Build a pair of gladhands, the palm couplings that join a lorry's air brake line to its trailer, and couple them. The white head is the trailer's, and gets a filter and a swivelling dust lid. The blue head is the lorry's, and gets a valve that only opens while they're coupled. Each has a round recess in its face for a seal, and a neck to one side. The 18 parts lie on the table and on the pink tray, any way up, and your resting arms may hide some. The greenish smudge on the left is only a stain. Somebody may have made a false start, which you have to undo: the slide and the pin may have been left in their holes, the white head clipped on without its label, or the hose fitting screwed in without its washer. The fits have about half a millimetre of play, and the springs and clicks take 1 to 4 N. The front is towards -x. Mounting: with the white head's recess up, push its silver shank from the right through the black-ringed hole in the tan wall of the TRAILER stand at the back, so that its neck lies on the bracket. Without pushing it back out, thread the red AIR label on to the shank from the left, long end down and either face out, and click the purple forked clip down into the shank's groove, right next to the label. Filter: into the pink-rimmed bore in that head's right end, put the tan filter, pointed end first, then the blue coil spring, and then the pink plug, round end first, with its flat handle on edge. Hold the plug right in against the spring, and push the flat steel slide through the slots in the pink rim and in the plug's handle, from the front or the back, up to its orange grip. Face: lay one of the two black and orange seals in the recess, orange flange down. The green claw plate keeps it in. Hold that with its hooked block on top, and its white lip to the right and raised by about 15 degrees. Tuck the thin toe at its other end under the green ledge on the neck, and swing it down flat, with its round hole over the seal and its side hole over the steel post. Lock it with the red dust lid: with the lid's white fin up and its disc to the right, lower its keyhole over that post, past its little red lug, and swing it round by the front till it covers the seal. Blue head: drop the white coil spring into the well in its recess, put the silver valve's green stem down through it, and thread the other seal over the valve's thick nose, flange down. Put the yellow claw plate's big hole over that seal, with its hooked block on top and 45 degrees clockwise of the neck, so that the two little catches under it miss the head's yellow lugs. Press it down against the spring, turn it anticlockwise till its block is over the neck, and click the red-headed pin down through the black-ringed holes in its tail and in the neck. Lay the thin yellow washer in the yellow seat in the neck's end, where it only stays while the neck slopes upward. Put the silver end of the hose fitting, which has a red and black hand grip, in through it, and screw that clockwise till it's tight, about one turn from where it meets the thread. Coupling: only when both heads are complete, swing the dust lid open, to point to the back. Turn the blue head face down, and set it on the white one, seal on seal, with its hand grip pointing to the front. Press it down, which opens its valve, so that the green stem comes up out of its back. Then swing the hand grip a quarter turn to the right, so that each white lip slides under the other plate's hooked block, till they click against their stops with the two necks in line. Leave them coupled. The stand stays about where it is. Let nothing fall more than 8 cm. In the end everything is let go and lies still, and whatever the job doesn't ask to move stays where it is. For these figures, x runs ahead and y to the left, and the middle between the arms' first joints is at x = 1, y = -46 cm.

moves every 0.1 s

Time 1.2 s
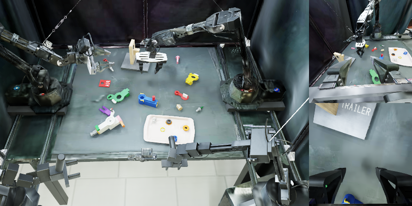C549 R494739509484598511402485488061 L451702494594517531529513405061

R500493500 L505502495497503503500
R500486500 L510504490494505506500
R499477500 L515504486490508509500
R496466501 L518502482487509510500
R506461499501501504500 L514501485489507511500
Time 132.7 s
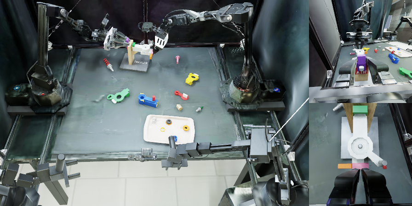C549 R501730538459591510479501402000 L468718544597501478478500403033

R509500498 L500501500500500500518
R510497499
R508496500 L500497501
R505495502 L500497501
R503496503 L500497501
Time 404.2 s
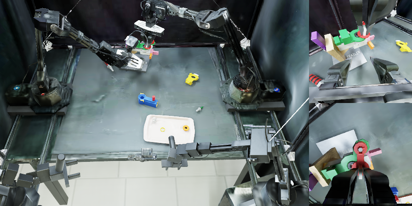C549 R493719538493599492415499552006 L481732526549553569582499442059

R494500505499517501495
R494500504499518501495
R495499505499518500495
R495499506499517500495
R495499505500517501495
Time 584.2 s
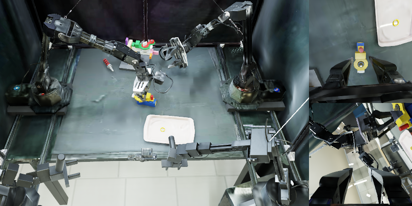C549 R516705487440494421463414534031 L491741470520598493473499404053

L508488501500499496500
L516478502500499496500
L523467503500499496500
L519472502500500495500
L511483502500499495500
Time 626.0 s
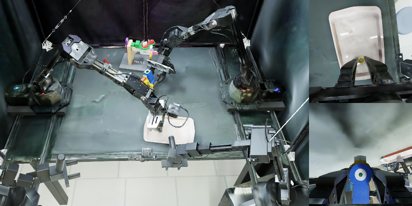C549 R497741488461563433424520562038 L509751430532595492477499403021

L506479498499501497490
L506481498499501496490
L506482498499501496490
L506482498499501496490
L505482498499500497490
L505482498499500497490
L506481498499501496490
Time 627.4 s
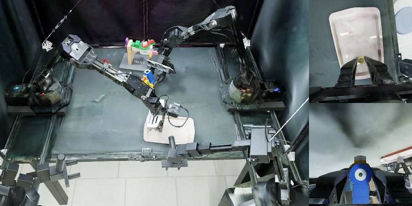C549 R497741488461563433424520562038 L509751430531595492477499403021

L506482498499500496490
L505482498499501496490
L505483498499501497490
L505483498499500497490
L505483499499500497490
L505483498499500496490
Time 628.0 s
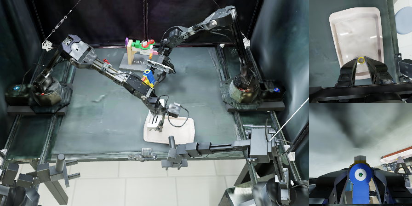C549 R497741488461563433424520562038 L509751430531595492477499403021

L505483498499501496490
L506482498499501496490
L505483498499500497490
L504483499499500497490
L504474502499499496490
L503465504499498496490
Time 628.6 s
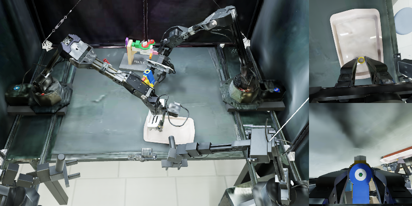C549 R497741488461563433424520562038 L509749430532594492477499403021

L499452519498492494490
L493446533498486492490
L490446547497482491490
L488451554498480491490
L489460551498482492490
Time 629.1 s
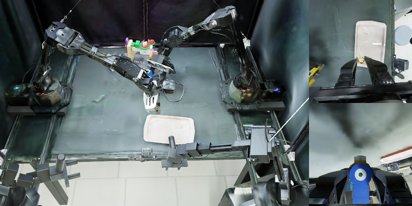C549 R497741488461563433424520562038 L506733442540591496497498400021

L489466544499484493490
L489471536499487493490
L489473536499486493490
L489474539499486493490
L490476537499487494490
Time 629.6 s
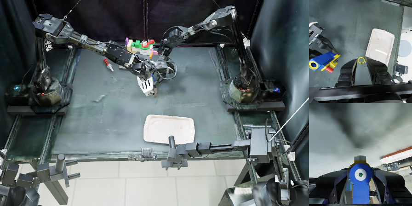C549 R497741488461563433424520562038 L501722460548587506521494402021

L490477538499486494490
L488478539499485494490
L489480536499487494490
L489481538499487494490
L488483540499486494490
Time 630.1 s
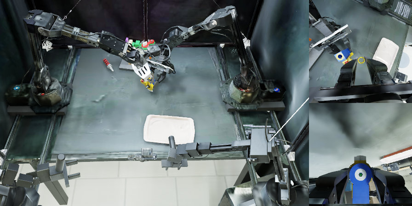C549 R497741488461563433424520562038 L497716475552584514541490409021

L488485536499487495490
L489487534499488495490
L491489529500489496490
L492490527500490496490
L493492523500492497490
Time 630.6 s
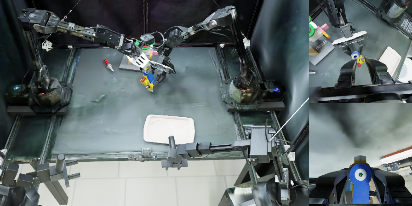C549 R497741488461563433424520562038 L494713487554582522556485418021

L493493519500494497490
L495494514501496498490
L497496508
L498499504
L498501504
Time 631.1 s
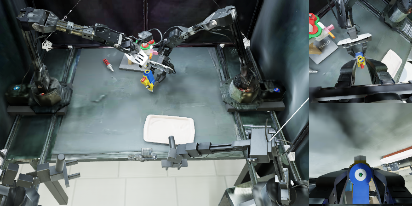C549 R497741488461563433424520562038 L493712490554581524559484421021

L498501504
L499502503
L498503504
L498504503
L499504503
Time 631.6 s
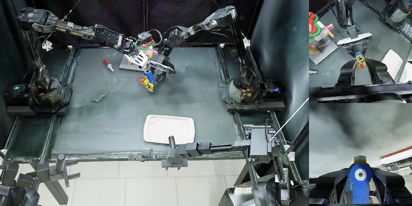C549 R497741488461563433424520562038 L492713490555580524559484421021

L499505503
L499505503
L498505503
L499504503
L499504503
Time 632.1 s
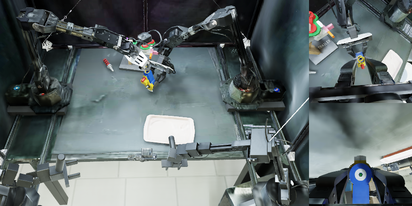C549 R497741488461563433424520562038 L493714490555580524559484421021

L499503503
L499503503
L499503503
L499503503
L499503503
L499503503
L499503503
L499502503
L499501503
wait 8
L501503500
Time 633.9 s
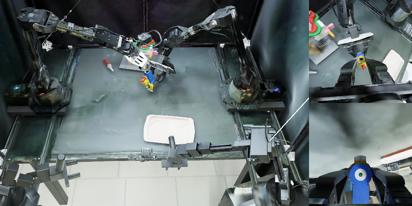C549 R497741488461563433424520562038 L492715491554580525559485421021

L501506499501500500490
L501505499
L502505499502501499490
L502506498
L502505497
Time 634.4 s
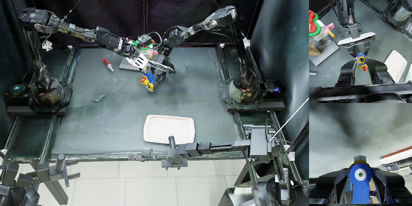C549 R497741488461563433424520562038 L493717492555579526559486421021

L502504497
L502503496
L502503497
L501503496
L501502496
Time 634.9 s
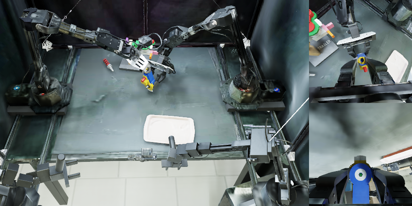C549 R497741488461563433424520562038 L493719492555579527559486420021

L501502496
L501501496
L500501497
L500501496
L500501496
L501500496
L500500497
L500501497
L500500497
L501500496
L501500496
L500501496
L500501497
L500500497
L501500496
L500500497
L500501496
L500500497
L501500496
L500500497
L500501497
L500500497
L500500497
L500500497
L500501497
L500500497
L500500497
L500500497
L500500497
L500500497
L500500497
L500500497
L500500497
L500500498
L500501498
hold
L500500499
L500500498
L500499498501500500490
L501499497
L501499496502500500490
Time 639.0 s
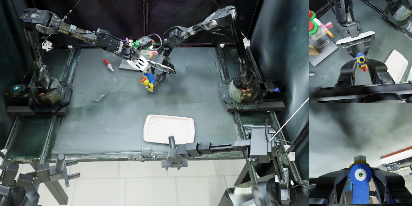C549 R497741488461563433424520562038 L493719491555579527559486420021

L501499498
hold
hold
hold
hold
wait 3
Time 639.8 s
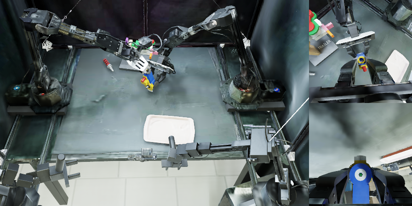C549 R497741488461563433424520562038 L493719491555579528559488420021

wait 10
L501500500501500500490
L501500499
L502500499502500500490
hold
hold
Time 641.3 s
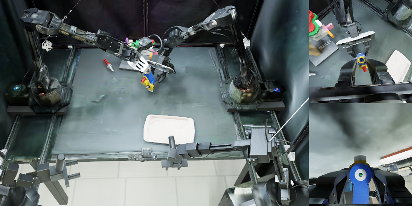C549 R497741488461563433424520562038 L493719491554578530559489420021

hold
hold
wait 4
L501499499499500500514
L501499499499500500510
L500500498500500500508
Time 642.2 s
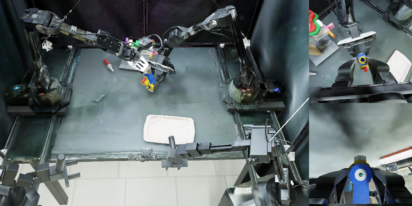C549 R497741488462563432424520562038 L493719491554579530560490421029

L502499497
L501500497
L502500497
L501500497
L501499497
L501499497
L501499497
L501499497
L501499497
L501499497
L501500497
L501499497
L501499497
L501499497
L501499497
L501500497
L501499497
L500494496
L499489496
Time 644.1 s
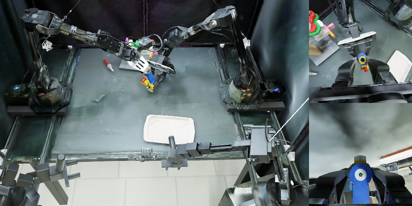C549 R497741488461563432424520562038 L493719491554579531560490421029

L498484496
L498480495
R502502501 L499481495
R502502498 L499485500
R502502492501496500490 L499488508
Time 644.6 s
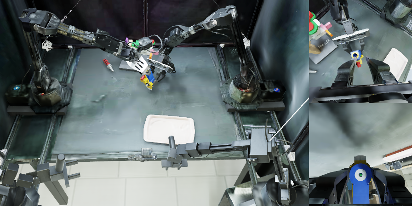C549 R496740490458562434427521565038 L492717487553580529558490419030

R502501491501496500490 L499489510
R503502490501496500490 L499489510
R503502490501496500490 L499489510
R502501491501496500490 L498489511500498498500
R503502490501496500490 L499489510
R503502490501495499490 L499489510501498498500
R503502490501495499490 L498489511501498498500
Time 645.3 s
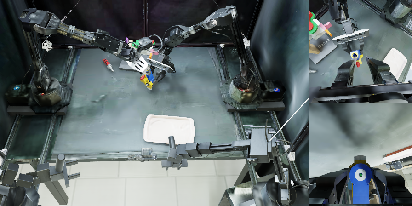C549 R496740491458562434427521566038 L492717487553580528558490419030

R503502490501495500490 L498489511501498498500
R503502490501496500490 L499490511501498498500
R503503490501496500490 L498489511501498498500
R504503490501495500490 L499482511501498497500
R504503489501495500490 L499474511501498497500
R504502489501495500490 L499469511
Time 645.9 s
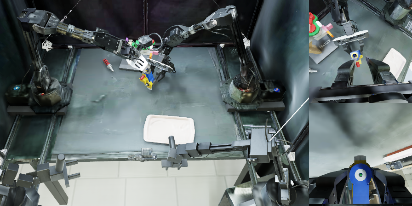C549 R496740491458562434427521566038 L492715487553580529558490420030

R504503489501495500490 L498468510
R504503489501495500490 L496470512499497499500
R504503489501495500490 L494472514498496499500
R504502489501495500490 L484482524493491500510
R504503489501495500490 L476492533488486501510
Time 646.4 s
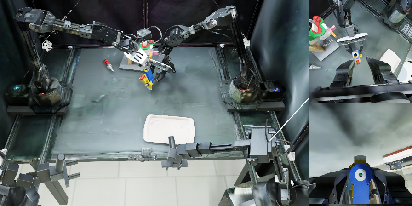C549 R496740491458562434427520565038 L490707489551582526562485423036

R504503491500496499490 L470502540486483503506
R504503491500496499490 L467510539485483504500
R503503490500496499490 L476507527490488502500
R503502492501496500490 L476509526490488503500
R503502492501496500490 L472511527488487503500
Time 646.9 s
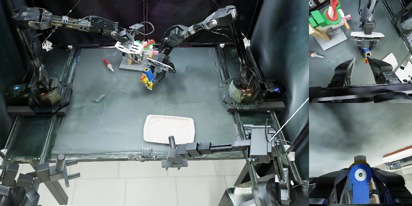C549 R496740491458562434427520565038 L483710498543588520575477439039

R503502491500497500490 L477508524491490502500
R503503491500497499490 L475508528490488503500
R503503492501497499490 L472511528488487504500
R503502492501496500490 L467515532485484504500
R503503491501497499490 L464518535484483505500
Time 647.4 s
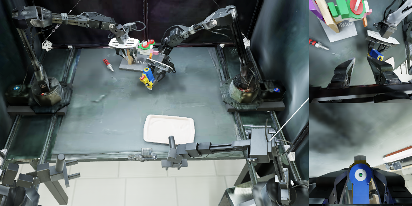C549 R496740491458562434427520565038 L473716507536593510586471458039

R503503491500497499490 L465519533484483505500
R503502491500496499490 L465521532484483505500
R503502491500496500490 L475514522489489504500
R503502491500497500490 L474515522489489504500
R503502492501497500490 L473516523486488504500
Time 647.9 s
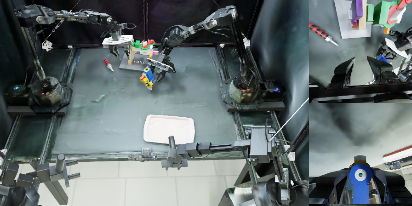C549 R496740490458562434427520565038 L463723518528596495594471484039

R503502492501497499490 L476512521490489503500
R503503492501497499490 L474512524489488503500
R503503491500497499490 L474514524487487503500
R503503491500497499490 L478510520490490503500
R503503491500497499490 L477509524490488503500
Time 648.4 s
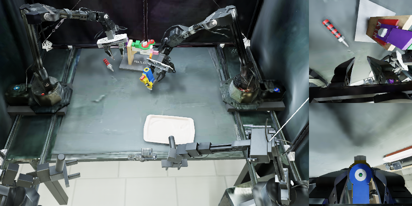C549 R496740491458562434427520565038 L454729526524596483597476504039

R503502491500496499490 L475511525488487503500
R503502491500496500490 L470515530485484503500
R503502492500497500490 L467516533484483503500
R503503492500497499490 L466515532484483504500
R503502492501497499490 L468514529484484504500
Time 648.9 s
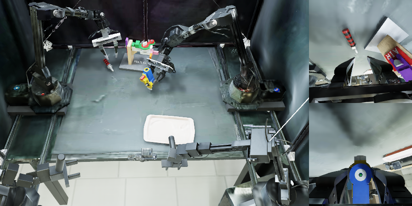C549 R496740490458562434427520565038 L443737536523592467595487528039

R503503491501497499490 L478508521490489502500
R503503492500497499490 L480506519491490501500
R503503491500497499490 L482506517491490501500
R503502491500497500490 L481506517491489502500
R503502491500497500490 L481504516493490502500
